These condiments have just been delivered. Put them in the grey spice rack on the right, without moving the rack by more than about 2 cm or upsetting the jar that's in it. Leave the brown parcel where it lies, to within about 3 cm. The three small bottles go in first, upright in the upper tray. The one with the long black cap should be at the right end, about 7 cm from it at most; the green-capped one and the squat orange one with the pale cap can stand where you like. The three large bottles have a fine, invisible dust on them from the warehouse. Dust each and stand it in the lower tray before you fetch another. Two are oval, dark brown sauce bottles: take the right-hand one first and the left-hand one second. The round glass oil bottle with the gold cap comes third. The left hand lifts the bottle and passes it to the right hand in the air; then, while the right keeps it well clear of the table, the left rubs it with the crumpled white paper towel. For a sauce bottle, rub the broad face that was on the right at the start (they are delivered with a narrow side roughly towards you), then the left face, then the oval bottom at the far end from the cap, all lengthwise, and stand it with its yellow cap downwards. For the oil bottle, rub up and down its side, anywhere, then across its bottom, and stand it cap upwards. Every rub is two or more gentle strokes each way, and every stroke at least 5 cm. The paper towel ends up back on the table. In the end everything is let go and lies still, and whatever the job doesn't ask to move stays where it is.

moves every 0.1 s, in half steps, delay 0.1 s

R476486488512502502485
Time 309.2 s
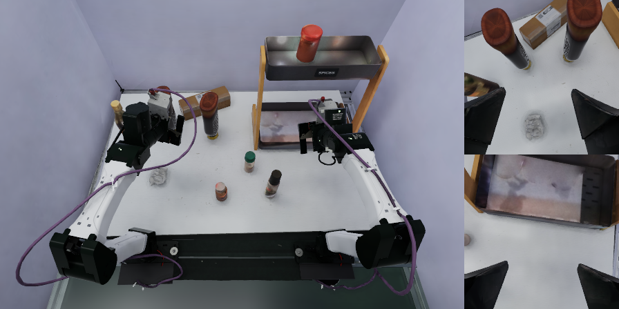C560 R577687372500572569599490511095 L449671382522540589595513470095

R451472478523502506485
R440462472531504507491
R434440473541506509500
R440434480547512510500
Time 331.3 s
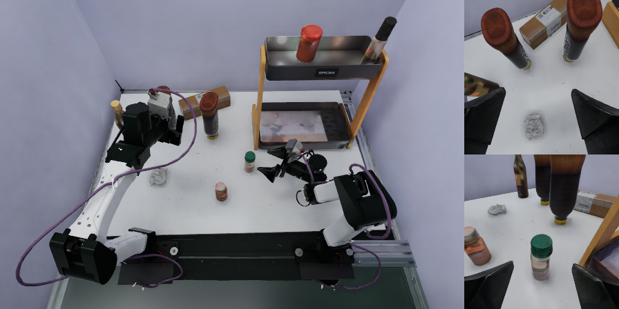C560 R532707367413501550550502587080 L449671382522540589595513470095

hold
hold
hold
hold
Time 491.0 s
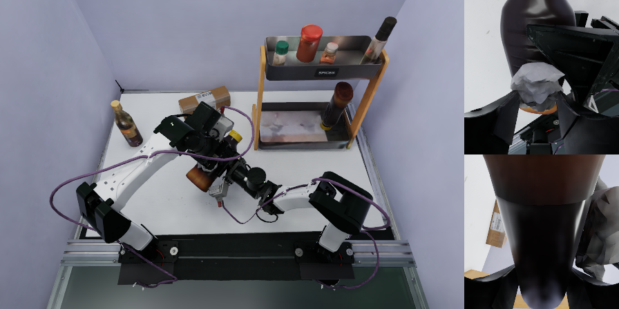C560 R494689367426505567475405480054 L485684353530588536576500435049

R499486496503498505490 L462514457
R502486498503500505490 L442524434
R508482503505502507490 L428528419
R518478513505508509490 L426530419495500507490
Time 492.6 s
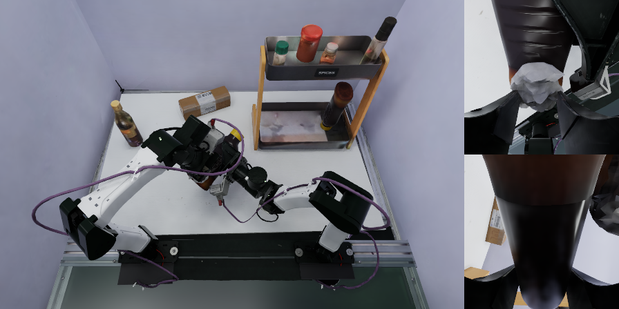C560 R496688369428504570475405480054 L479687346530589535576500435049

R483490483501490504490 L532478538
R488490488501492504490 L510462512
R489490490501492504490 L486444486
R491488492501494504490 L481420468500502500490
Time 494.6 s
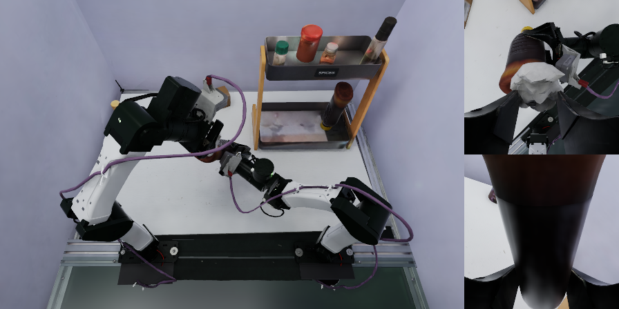C560 R495686366425498566553440559054 L488643345550571549570499429049

R495510505481500505490 L502522514494506509490
R496504510490500500490 L500526510494508509490
R498498512 L490532498495508507490
R498496512 L485536495495506505490
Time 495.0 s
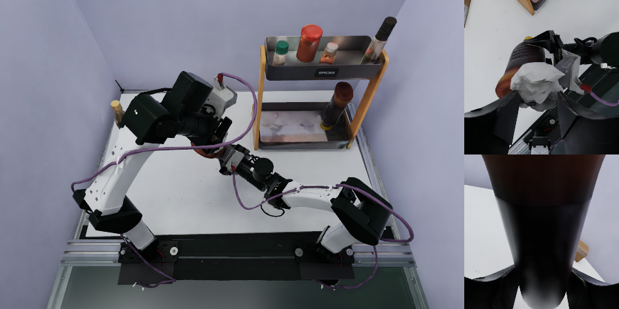C560 R494688365424501565556451567054 L492646348549574546568500427049

R500496512 L483536491495504505490
R497488508 L480518487
R493476505507502505490 L480510485
R493474505507500505490 L481512483498502502490
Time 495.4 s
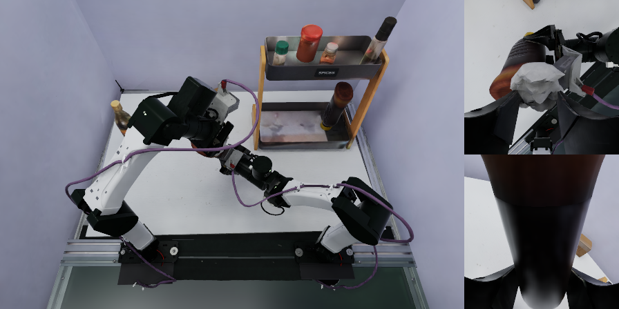C560 R495690366425507565555451568054 L492651349547576545568501427049

R495476503507502505490 L479520482495502503490
R497478506507502505490 L479526482491502507490
R497480504507502505490 L479532482490502509490
R497478506507500507490 L479530482489502508490
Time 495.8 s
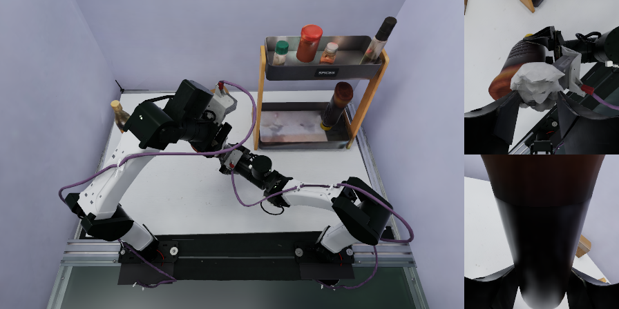C560 R495690367425507566554450567054 L491651348549574547568501427049

R495478503505500507490 L479530482489502508490
R495476503505500509490 L479528482489502508490
R495476503505500509490 L481528483489502508490
R495476503507500509490 L481528483488502510490
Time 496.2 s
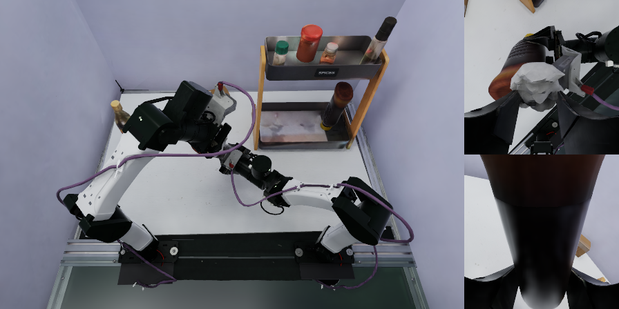C560 R495690367425507566554449567054 L491651348549573547568501427049

R495476503507500509490 L481528483488502510490
R495476503507500509490 L481526483488502510490
R495474503507500509490 L483524483489502508490
R495470503508500511490 L485518483490502509490
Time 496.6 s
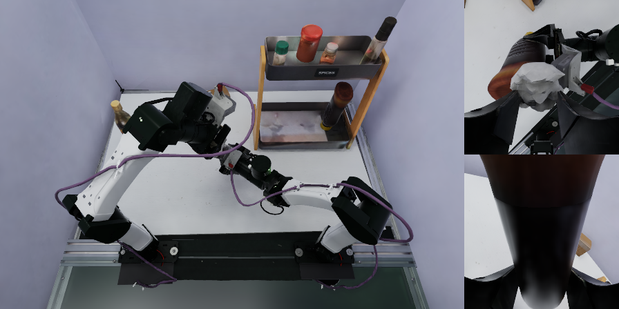C560 R495691367425509566553449568054 L490653348549574546568501427049

R495468503508500511490 L488512488493502507490
R495466503508500511490 L491506490495502505490
R495466503508500511490 L495504495
R495466503508500511490
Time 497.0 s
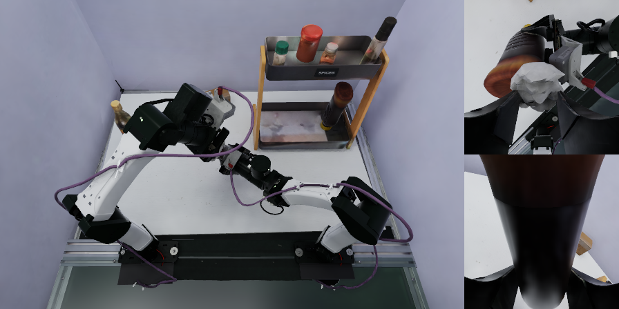C560 R495692367425510566553449568054 L489655346547578543567500426049

R495466503508500513490
R495466503510500514490
R495466503510500514490
R496466501510500514490 L502496502
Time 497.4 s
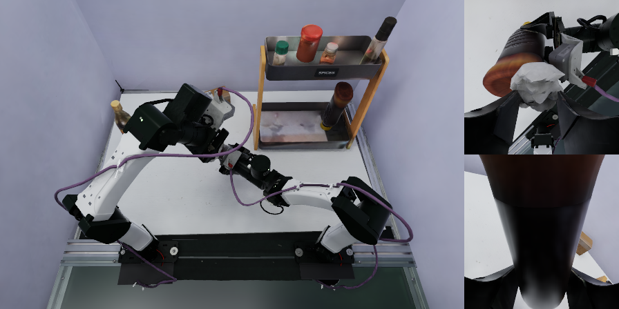C560 R495692367425510566553449568054 L488655346546578542567500426049

R495466503510500514490 L502496502
R497466504510500514490 L502496502
R495466503510500512490 L503496505
R497466504510500512490 L505496505
R496468501510500512490 L491492515502494498490
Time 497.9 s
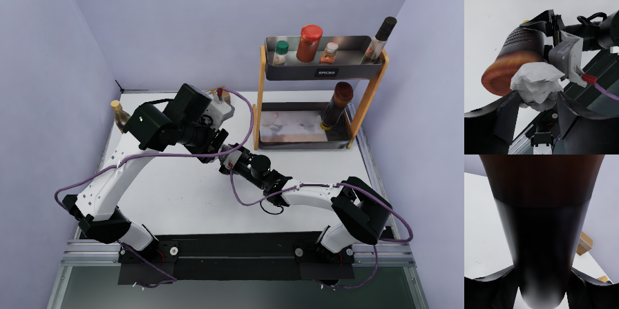C560 R495691367425509566553450568054 L488655345546579541567500426049

R497468504510500512490 L478486525502488498490
R497468504510500512490 L459486540504480499490
R498468502511500510490 L445488552506472499490
R496472499509498510490 L438490557508470499490
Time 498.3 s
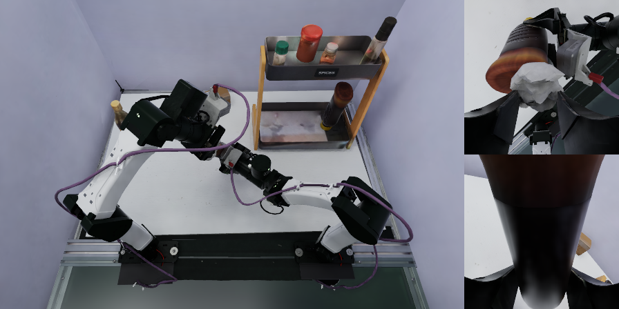C560 R495691367426508567555451567054 L484655348544580542571497430049

R496474499509498508490 L436488558508468499490
R496476499509498508490 L445488552510472500490
R496478499507498505490 L454486545510476500490
R496480499507498505490 L470486534512484498490
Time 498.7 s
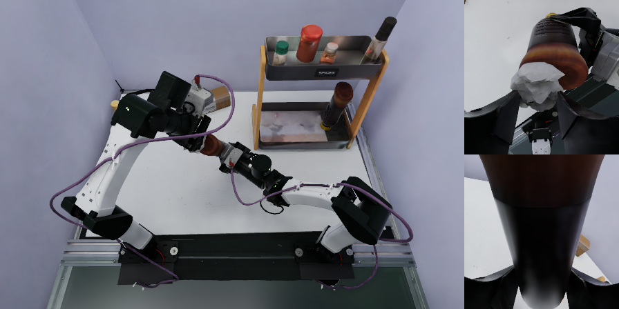C560 R495690368426506567556451567054 L475655355537580546580497440049

R496482499507498505490 L481484527512488498490
R496482497507498505490 L506484513512498498490
R496484497505498505490 L526484500512506498490
R496484497505498505490 L547484483512516498490
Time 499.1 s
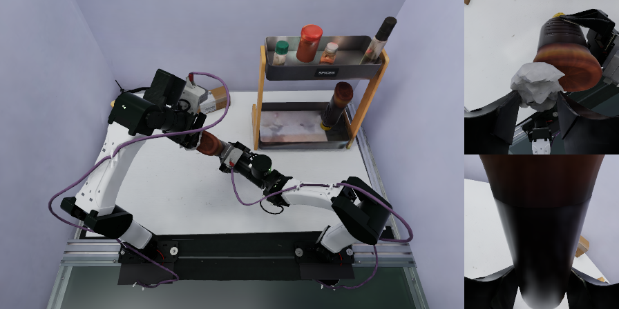C560 R495689368426506567556450566054 L473655356536581547582497443049

R496486497505498505490 L564484470512524498490
R496484497505498505490 L580484455511532496490
R496482497507498505490 L586484447509534493490
R496480497507498507490 L575484450508532491490
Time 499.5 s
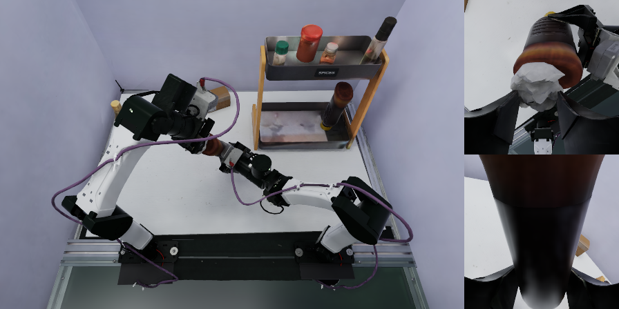C560 R495690368426507567556450567054 L479655351538581546576501435049

R496478499507498507490 L566486456506528491490
R496478499507498507490 L550488470506520491490
R494478497507498507490 L540488480506514491490
R496478499507498507490 L520488501506504491490
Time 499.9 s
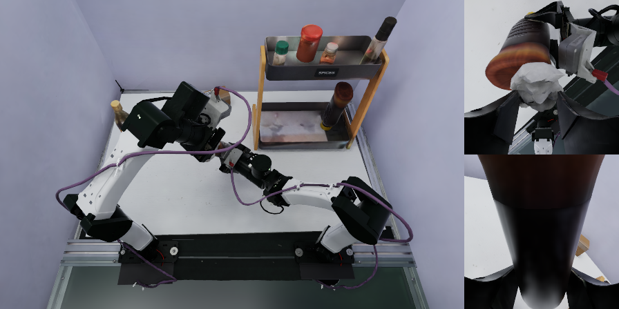C560 R495690368426507567555450567054 L485655346542580542569501427049

R496478499507500507490 L501488518506496491490
R496478499505500509490 L482488538506484491490
R496478499505500509490 L465488553506478491490
R496478499505500509490 L445488566509470493490
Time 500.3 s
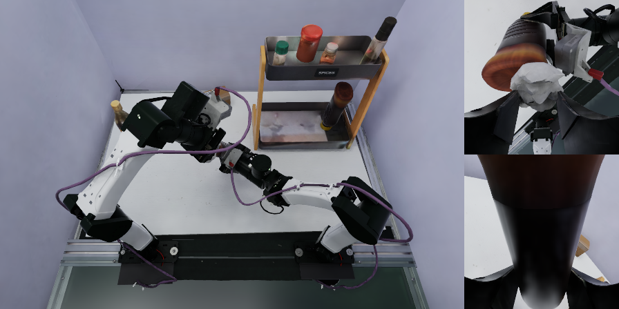C560 R495690368426507566555450567054 L485655346544580540569497428049

R496478499507500509490 L433488574513464496490
R498478502507500509490 L441488563512468498490
R499480504505500509490 L453488553512474498490
R501480504505502507490 L469486539512482498490
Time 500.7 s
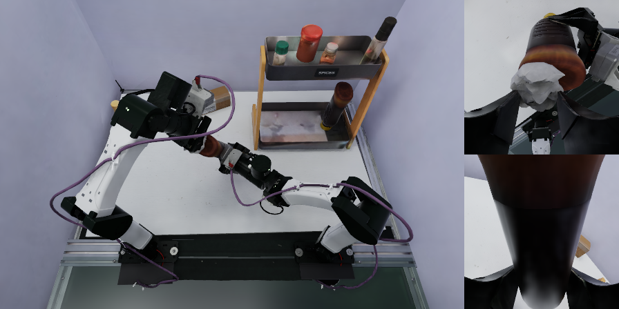C560 R495690367425506566555450567054 L475655354538580546580497440049

R501482504505502507490 L481488531512488498490
R501482504505502507490 L508486513512498498490
R501484504505502507490 L526486500512506498490
R501484504505502507490 L549488486512516498490
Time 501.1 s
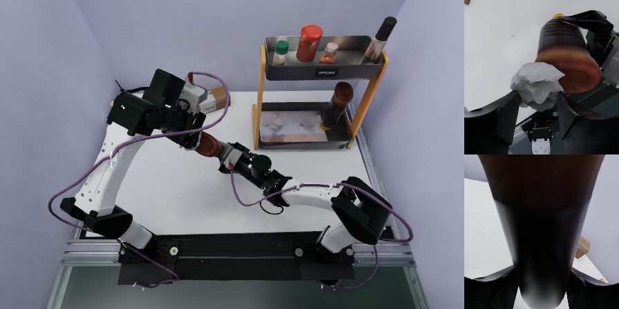C560 R494689367425506566555450567054 L473655356536580547582497443049

R501484504505502505490 L565488472512524498490
R501484504505502507490 L580488456511532496490
R499482504505500507490 L585486449509534493490
R497480504505500507490 L577486454508530491490
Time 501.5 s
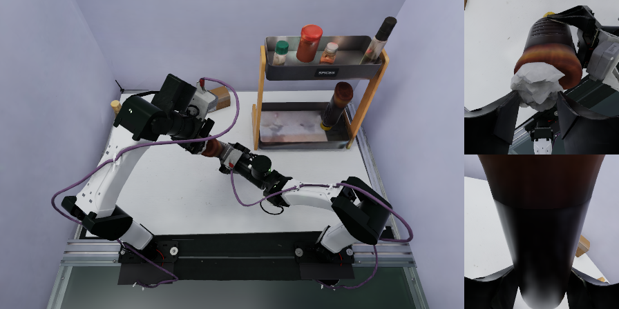C560 R495690367425507566555450567054 L480655350539581544574501433049

R497478504505500507490 L565486460508526491490
R496478501505500507490 L549488474508518491490
R496478501505500507490 L539488482508514491490
R496478501505500507490 L517486505508502491490
